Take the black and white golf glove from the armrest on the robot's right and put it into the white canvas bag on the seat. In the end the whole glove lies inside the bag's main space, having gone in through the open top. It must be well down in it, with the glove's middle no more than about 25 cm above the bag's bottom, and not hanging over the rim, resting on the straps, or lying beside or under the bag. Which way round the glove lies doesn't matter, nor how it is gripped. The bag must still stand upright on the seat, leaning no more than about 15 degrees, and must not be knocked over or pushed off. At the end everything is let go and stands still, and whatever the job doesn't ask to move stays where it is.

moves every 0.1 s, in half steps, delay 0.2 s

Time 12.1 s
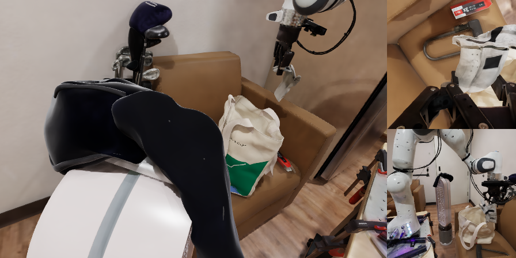C536 R592566443507600506495506400046e641445349

R438498427497524530490
R432504420495526533490
R442504431496522527490
R450508439497520523490
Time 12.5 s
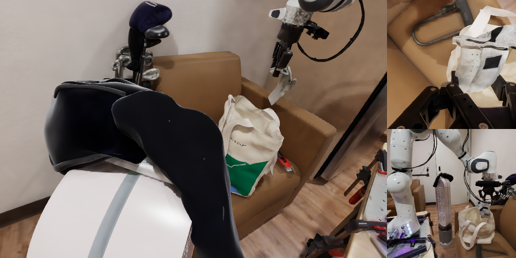C536 R584565434495600504487504401046e644442344

R454510448497518519490
R456512454497516519490
R460512458497514516490
R462510464497512514490
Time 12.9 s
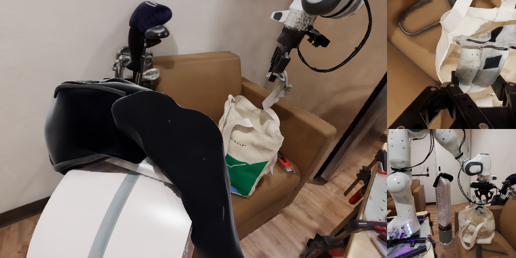C536 R579567426486599504480501402046e645441341

R466506470498512513490
R468504475499510511490
R469502478497510510490
R469502478497510510490
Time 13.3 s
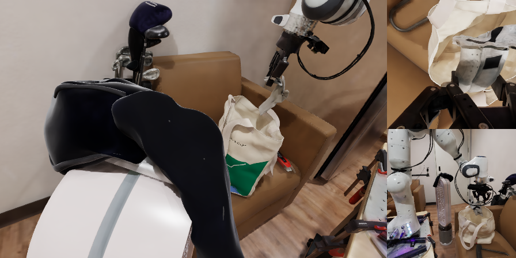C536 R576569421482598503477499403046e645440340

R469502478497510510490
R471500481497510510490
R474498485498508508490
R478496489498508508490
